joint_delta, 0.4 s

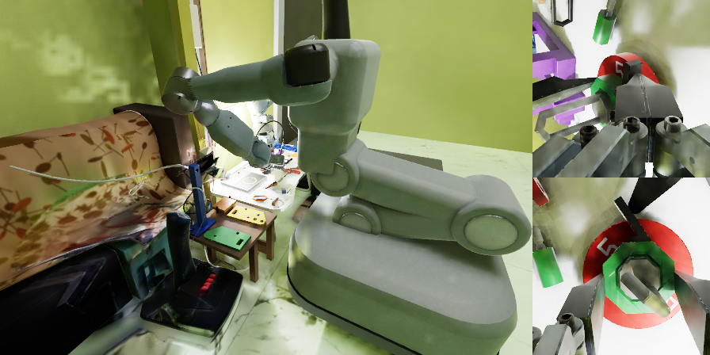R joints -145 -41 79 99 4 18 -56, 348 -219 36, -23 13 -97, 49 87 0, 42. L joints 161 79 -70 -106 2 27 -15, 308 -193 29, 23 -78 -58, -16 56 -81, 0. Camera -223 800 567, 44 -77 -46, -87 -49 -1

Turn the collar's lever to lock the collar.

R500500500500500500500458 L508516491507493507507500
